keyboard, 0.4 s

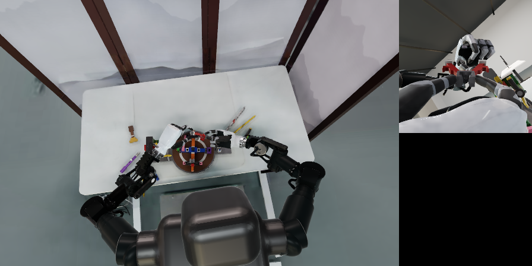R 15 1041 385, -87 -47 -13, -41 58 70, 22, tips -30 132 183, -35 170 191, -34 130 137, -57 133 135, -75 133 133. L -55 1019 387, 88 46 16, 25 -71 66, 29, tips 48 128 182, 54 172 190, 48 129 136, 70 130 131, 89 132 128. Camera 1244, -1 93 36, 100 2 0

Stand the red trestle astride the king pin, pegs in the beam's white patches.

R> x22 L> a15 r9 s11 k1 q2 z4
